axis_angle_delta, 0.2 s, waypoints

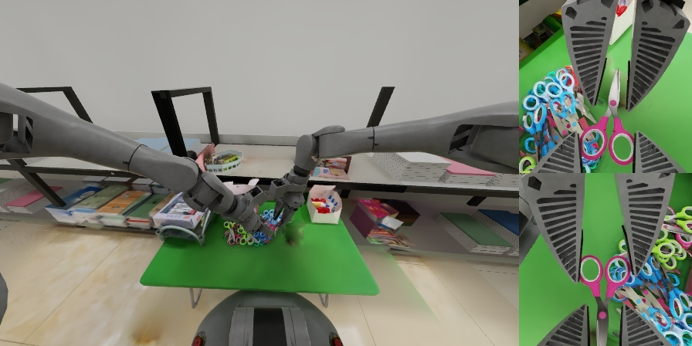R 448 -52 160, -7 25 -96, 90 43 5, 33. L 425 -2 156, 31 -48 -82, -85 -53 -1, 56. Base. Camera 42 25 658, 84 1 -54, 0 -100 0

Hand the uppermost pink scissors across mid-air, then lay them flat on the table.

right position: 0.0 0.0 -0.5; rotation: 0.02 -0.53 -0.85 1.4; gripper: 3.4
left rotation: -0.73 -0.17 0.66 0.1; gripper: 5.0
base: 0.0 0.0 0.0
